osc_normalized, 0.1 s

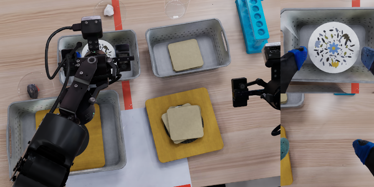R 286 -303 111, 50 -2 -87, -3 -100 0, 94. L 419 54 81, 54 -1 -84, -4 -100 -1, 82. Camera 51 5 903, 30 -4 -95, -14 -99 0

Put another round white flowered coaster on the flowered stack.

[0.000, 0.000, 0.000, 0.000, 0.000, 0.000, -1.00, -0.006, 0.003, -0.077, 0.001, 0.009, 0.002, -0.63]
